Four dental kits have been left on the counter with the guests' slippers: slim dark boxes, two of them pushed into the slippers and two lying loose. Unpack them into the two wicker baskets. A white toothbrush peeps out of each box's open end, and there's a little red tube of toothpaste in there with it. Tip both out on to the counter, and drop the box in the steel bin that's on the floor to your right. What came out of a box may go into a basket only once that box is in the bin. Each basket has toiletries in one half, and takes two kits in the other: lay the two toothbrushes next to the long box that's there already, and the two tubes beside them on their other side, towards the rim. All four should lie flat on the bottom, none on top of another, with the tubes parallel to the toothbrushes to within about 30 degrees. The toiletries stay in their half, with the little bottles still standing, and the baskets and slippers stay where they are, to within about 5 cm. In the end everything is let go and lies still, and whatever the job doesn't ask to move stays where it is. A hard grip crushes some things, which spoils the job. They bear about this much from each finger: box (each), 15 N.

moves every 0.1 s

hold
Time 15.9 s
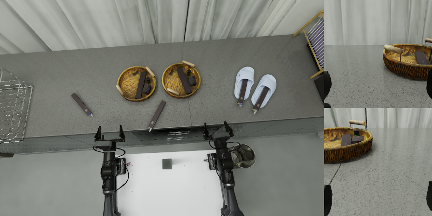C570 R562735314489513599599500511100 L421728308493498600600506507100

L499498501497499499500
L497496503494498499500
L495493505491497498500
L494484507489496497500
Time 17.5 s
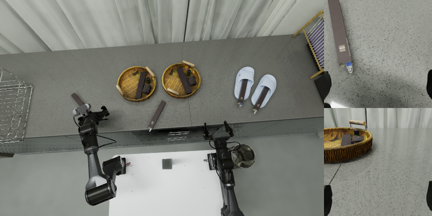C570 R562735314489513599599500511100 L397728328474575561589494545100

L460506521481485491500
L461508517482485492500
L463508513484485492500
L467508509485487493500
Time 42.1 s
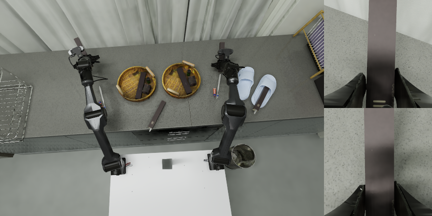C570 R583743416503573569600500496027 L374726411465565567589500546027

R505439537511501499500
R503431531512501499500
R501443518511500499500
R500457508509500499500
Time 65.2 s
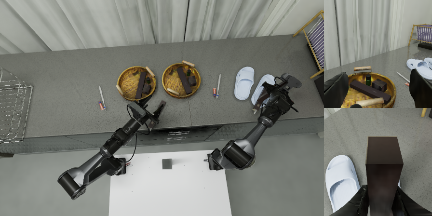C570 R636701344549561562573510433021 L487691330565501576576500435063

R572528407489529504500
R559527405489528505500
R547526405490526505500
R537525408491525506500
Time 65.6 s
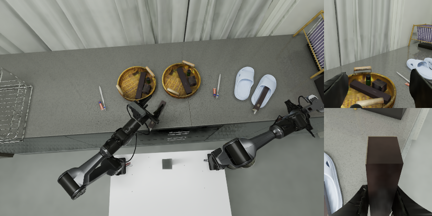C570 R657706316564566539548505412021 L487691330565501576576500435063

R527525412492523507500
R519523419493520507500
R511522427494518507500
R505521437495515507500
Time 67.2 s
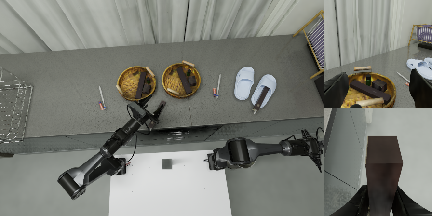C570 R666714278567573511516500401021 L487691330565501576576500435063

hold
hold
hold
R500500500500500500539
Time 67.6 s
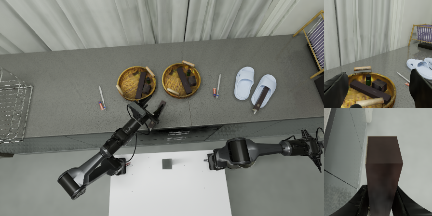C570 R666714278567573511516500401027 L487691330565501576576500435063

R500500500500500500539
R500500500500500500527
R500500500500500500508
hold
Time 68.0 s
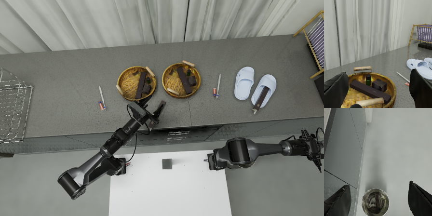C570 R666714278567573511516500401060 L487691330565501576576500435063

hold
hold
hold
hold
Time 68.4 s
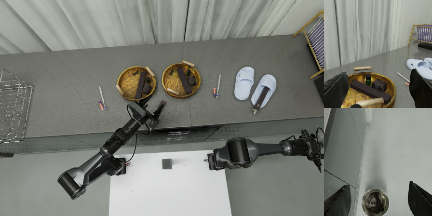C570 R666714278567573511516500401060 L487691330565501576576500435063

hold
hold
hold
hold
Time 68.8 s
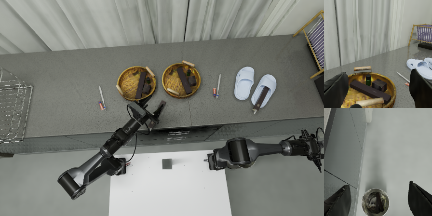C570 R666714278567573511516500401060 L487691330565501576576500435063

hold
L499501502499500501500
L497503509497498502500
L492507520494495504500
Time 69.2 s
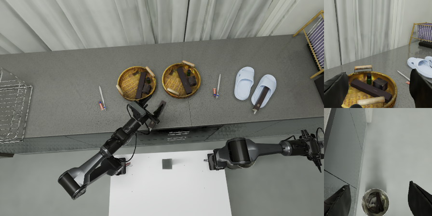C570 R666714278567573511516500401060 L486693331564503577577501436063

L487511532490491507500
L479514542487488508500
L471518549484485510500
L460522553481482510500
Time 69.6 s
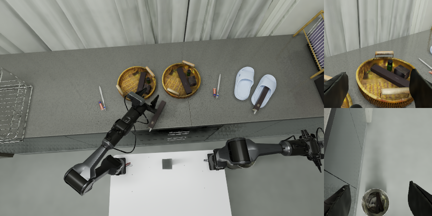C570 R666714278567573511516500401060 L478699345551521583585500448063

L449525555478480510500
L438527553476478510500
L428529548474477509500
L419529540473476507500
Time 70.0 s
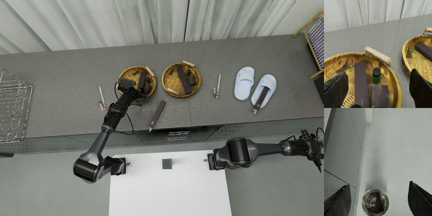C570 R666714278567573511516500401060 L457710363525549584596500471063

L413529531472475505500
L409528520472474503500
L409525508472474502500
L411523497473475500500
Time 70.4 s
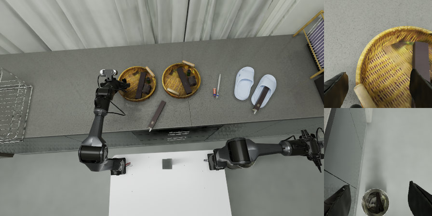C570 R666714278567573511516500401060 L426721371500573568600499501063

L416519488475477499500
L425515480477478498500
L436511476480481497500
L449507474482483497500
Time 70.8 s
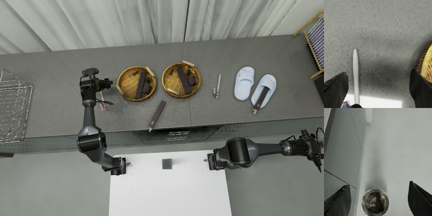C570 R666714278567573511516500401060 L401728368488587548597500525063

L463502474486487497500
L478498477490491497500
L491494481494495498500
L499492484496498499500
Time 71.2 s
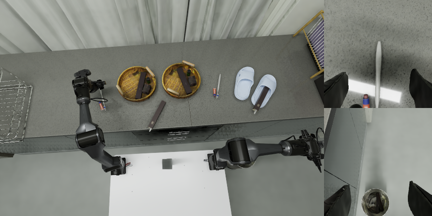C570 R666714278567573511516500401060 L392730365486590540594500534063

L503491486497499499500
L504491486497499499500
L504491486497499499500
L504491486497499499500
L503491488
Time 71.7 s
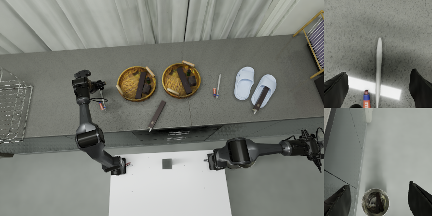C570 R666714278567573511516500401060 L393730363486591538594500534063

L502492491
L502494495
L501498498
hold
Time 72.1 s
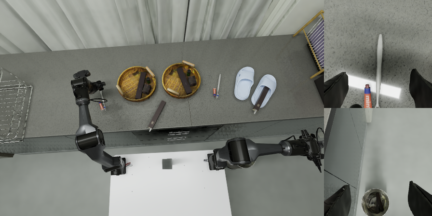C570 R666714278567573511516500401060 L393728362486592538594500535063

hold
hold
L501512500500500500468
L501523500500500500468
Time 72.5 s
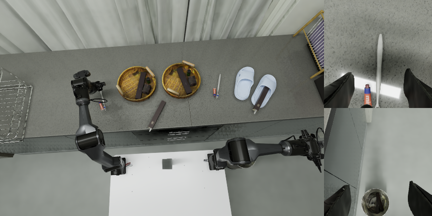C570 R666714278567573511516500401060 L393729361486592538594500535042

L501533499500501500481
L501538500
L501527501
L501524501
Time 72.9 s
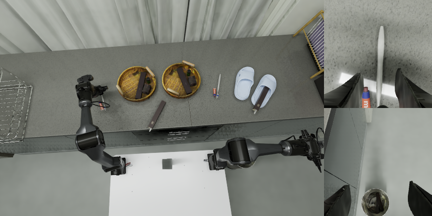C570 R666714278567573511516500401060 L393739361486592537594500535032

L502524501
L502525500
L502520501
L502518501
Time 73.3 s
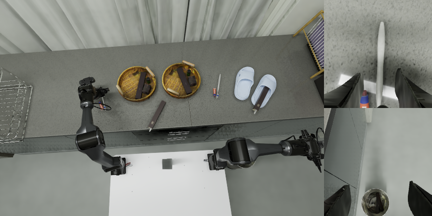C570 R666714278567573511516500401060 L393744361486591538594500535032

L502518501
L502519500
L502519500
L502519500
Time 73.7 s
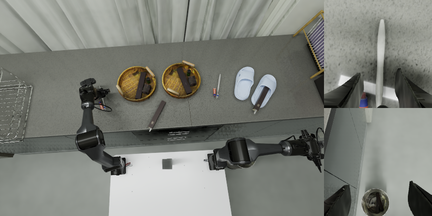C570 R666714278567573511516500401060 L393747361486591539594500534032

L502518500
L502518500
L502515500
L502512500
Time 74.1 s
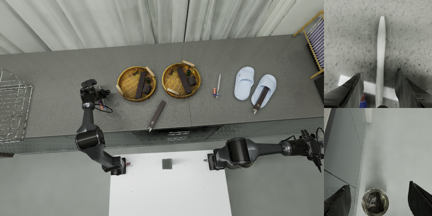C570 R666714278567573511516500401060 L393749361486591539594500534032

L502510500
L502509500
L501508500
L501505500
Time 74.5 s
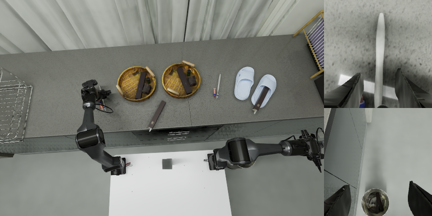C570 R666714278567573511516500401060 L394751361486591538594500534032

L500502500
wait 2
L500503500
L500506500
L500508500
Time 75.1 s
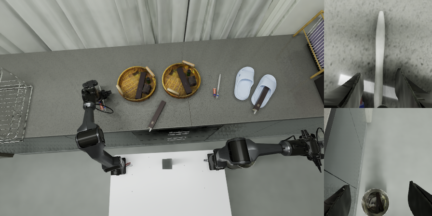C570 R666714278567573511516500401060 L394752360486591538594500534032

L500509500
L500509500
L500506500
L500506501
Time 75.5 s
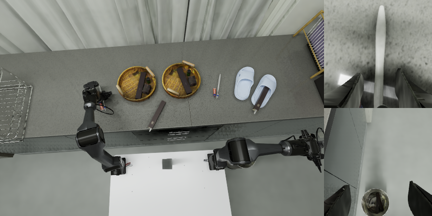C570 R666714278567573511516500401060 L394755360486591538594500534032

L500507501
L500508501
L500511499
L500500500500500500500
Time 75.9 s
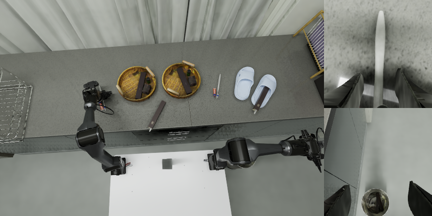C570 R666714278567573511516500401060 L394755362485590540594500534032

L500500500
hold
hold
L500501499499500500473
